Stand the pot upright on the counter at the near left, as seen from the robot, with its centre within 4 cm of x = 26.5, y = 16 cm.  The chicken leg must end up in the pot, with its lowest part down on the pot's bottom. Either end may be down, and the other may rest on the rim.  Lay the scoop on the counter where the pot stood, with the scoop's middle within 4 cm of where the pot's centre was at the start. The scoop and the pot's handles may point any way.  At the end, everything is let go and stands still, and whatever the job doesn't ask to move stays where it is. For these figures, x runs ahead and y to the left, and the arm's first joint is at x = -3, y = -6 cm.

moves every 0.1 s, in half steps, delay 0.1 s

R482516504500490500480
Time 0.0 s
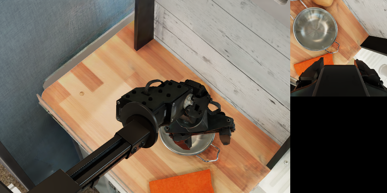C562 R526664320533594503406533500050

R460536512499476503480
R448548514497468503489
R444548515497462503500
R461530511499474503500
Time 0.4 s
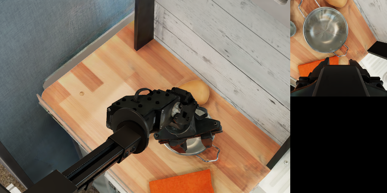C562 R521670321532595507406533488031

R467528509498474501500
R463530510498466501500
R468526506497474503500
R473522507498476501500
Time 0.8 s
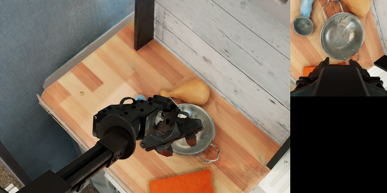C562 R516675322531594511410533471031

R473524509498472501500
R472522505497474503500
R477520506499476503500
R479522505498476501500
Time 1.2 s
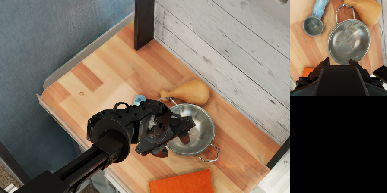C562 R514677323531594516417535457031

R479522505498476501500
R480516505499484503500
R484516503499486503500
R487522504498480501500
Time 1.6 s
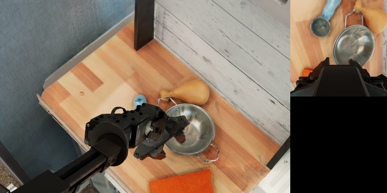C562 R512679324530594519423535446031

R489520504499484503500
R488514502499494504500
R489510499
R487508500
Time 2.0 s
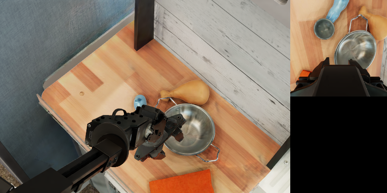C562 R512680325529593521428536440031

R488508502
R490508501
R492506501
R494504500
